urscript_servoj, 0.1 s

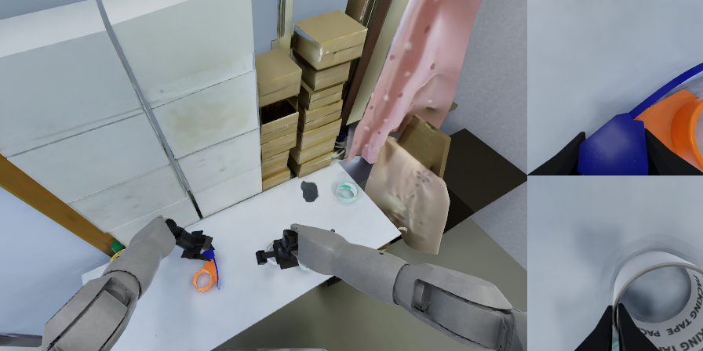R joints -33 -20 80 60 15 -23 46, 449 -9 54, -4 17 -99, 97 23 0, 5. L joints 25 24 -42 -30 -17 -38 62, 478 258 46, -17 -62 -76, -97 25 1, 43. Torso joints -170. Base. Camera 160 62 1031, 57 -1 -82, 0 -100 1
servoj([-0.5684, -0.3459, 1.4005, 1.0460, 0.2683, -0.4042, 0.7998]) # right
rq_move(242) # right
servoj([0.4373, 0.4271, -0.7262, -0.5247, -0.3025, -0.6640, 1.0824]) # left
rq_move(134) # left
set_torso([-0.170])
set_base([0.000, 0.000, 0.0000])

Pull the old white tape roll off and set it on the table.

rq_move(255) # right
rq_move(156) # left
